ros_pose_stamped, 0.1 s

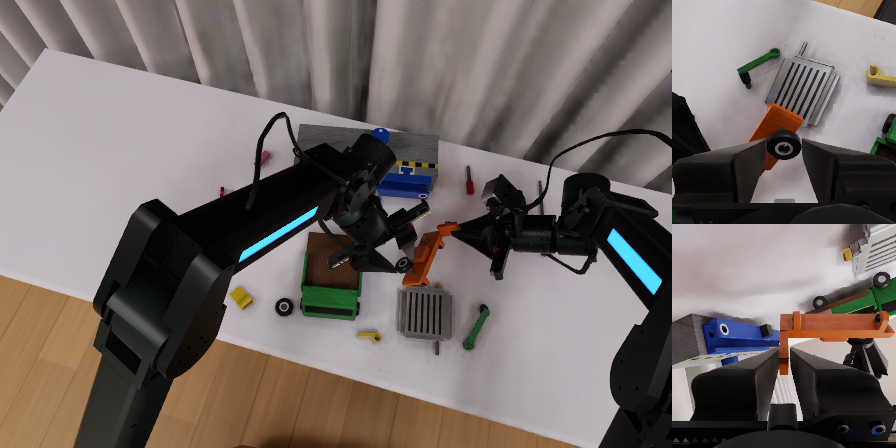R 456 -141 86, 8 85 -53, -93 25 27, 8. L 381 -55 96, -15 -61 -78, -49 73 -48, 30. Camera 149 6 763, 38 7 -92, 20 -98 0
right_pose: {position: {x: 0.4561, y: -0.1409, z: 0.0862}, orientation: {x: -0.479, y: 0.731, z: 0.380, w: 0.303}}
right_gripper: {position: 0.0080}
left_pose: {position: {x: 0.3809, y: -0.0551, z: 0.0957}, orientation: {x: 0.216, y: -0.918, z: 0.297, w: 0.152}}
left_gripper: {position: 0.0301}

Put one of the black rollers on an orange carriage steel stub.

right_pose: {position: {x: 0.4561, y: -0.1409, z: 0.0863}, orientation: {x: -0.479, y: 0.731, z: 0.381, w: 0.303}}
right_gripper: {position: 0.0000}
left_pose: {position: {x: 0.3797, y: -0.0601, z: 0.0957}, orientation: {x: 0.217, y: -0.916, z: 0.302, w: 0.151}}
left_gripper: {position: 0.0000}
